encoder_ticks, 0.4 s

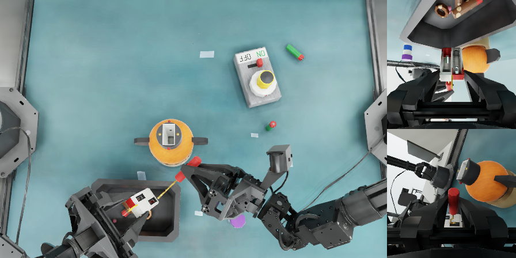R joints 33 23 22 78 -69 19, -97 26 157, 52 83 -19, 32 -39 -86, 15. L joints -51 7 31 58 66 60, -166 135 129, 45 -61 -65, 80 60 0, 37. Camera -151 35 781, 20 -2 -98, 0 -100 2
2429,2314,2299,2931,1268,2269,15,1469,2126,2397,2710,2798,2728,37

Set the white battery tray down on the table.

2452,2265,2348,3002,1225,2321,0,1469,2126,2397,2710,2797,2728,0
